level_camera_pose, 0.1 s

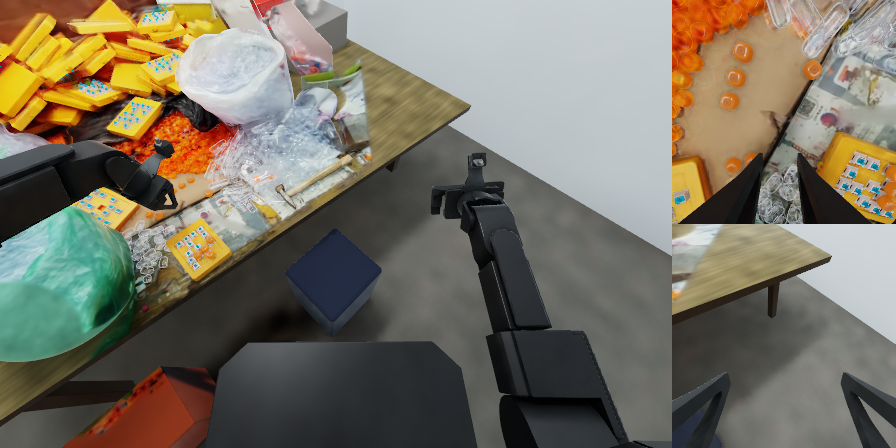R 296 513 388, 8 55 83, 99 -14 -1, 99. L -381 529 353, 9 98 17, 91 -1 -41, 30. Base. Camera 584, 2 87 49, 100 -2 0
R574628347508555583599486499099 L405632338509598517591499459030 B500500500

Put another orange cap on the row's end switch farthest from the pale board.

L401632344507598517593500464031
